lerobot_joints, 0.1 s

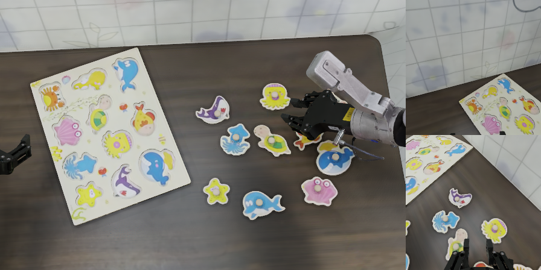R joints 17 32 -12 -90 1 37 56, 499 -166 84, 44 61 -67, 81 -59 -1, 26. L joints 6 25 -18 -116 -6 56 -37, 463 318 160, 78 -24 -58, -30 -95 -1, 69. Camera 163 23 978, 32 -3 -95, -8 -100 0
{"right_j1.pos": 16.9, "right_j2.pos": 32.0, "right_j3.pos": -12.3, "right_j4.pos": -90.1, "right_j5.pos": 0.5, "right_j6.pos": 37.2, "right_j7.pos": 55.9, "right_grip.pos": 38, "left_j1.pos": 6.0, "left_j2.pos": 25.4, "left_j3.pos": -18.1, "left_j4.pos": -116.5, "left_j5.pos": -5.8, "left_j6.pos": 56.2, "left_j7.pos": -37.5, "left_grip.pos": 100}

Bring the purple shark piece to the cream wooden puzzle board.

{"right_j1.pos": 28.5, "right_j2.pos": 28.3, "right_j3.pos": -22.7, "right_j4.pos": -78.2, "right_j5.pos": -2.7, "right_j6.pos": 30.3, "right_j7.pos": 61.8, "right_grip.pos": 36, "left_j1.pos": 6.0, "left_j2.pos": 25.4, "left_j3.pos": -18.1, "left_j4.pos": -116.5, "left_j5.pos": -5.8, "left_j6.pos": 56.2, "left_j7.pos": -37.5, "left_grip.pos": 100}
